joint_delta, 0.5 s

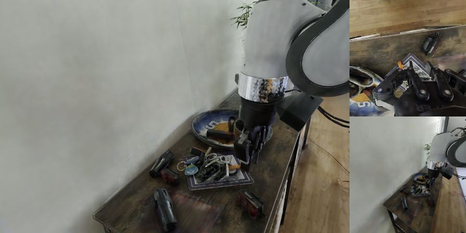R joints -20 18 16 -140 -13 161 15, 501 -18 92, 6 1 -100, 14 99 2, 35. Camera 379 434 431, 53 -73 -42, -83 -56 -7

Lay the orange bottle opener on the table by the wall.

R381503571514528506208501
